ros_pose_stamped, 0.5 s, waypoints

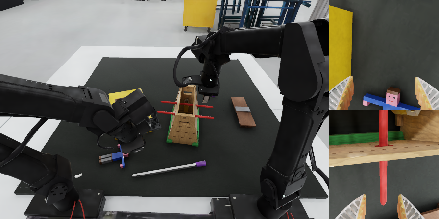R 354 -142 150, 25 -3 -97, 96 -13 25, 25. L 177 99 102, 48 -16 -86, -84 -37 -40, 51. Camera -208 -4 563, 76 3 -65, 4 -100 0
right_pose: {position: {x: 0.3542, y: -0.1418, z: 0.1496}, orientation: {x: 0.746, y: 0.654, z: 0.085, w: 0.093}}
right_gripper: {position: 0.0246}
left_pose: {position: {x: 0.1775, y: 0.0992, z: 0.1024}, orientation: {x: -0.790, y: 0.555, z: -0.250, w: 0.077}}
left_gripper: {position: 0.0506}

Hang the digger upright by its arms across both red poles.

right_gripper: {position: 0.0255}
left_pose: {position: {x: 0.1681, y: 0.1934, z: 0.0909}, orientation: {x: -0.810, y: 0.582, z: -0.066, w: -0.036}}
left_gripper: {position: 0.0501}
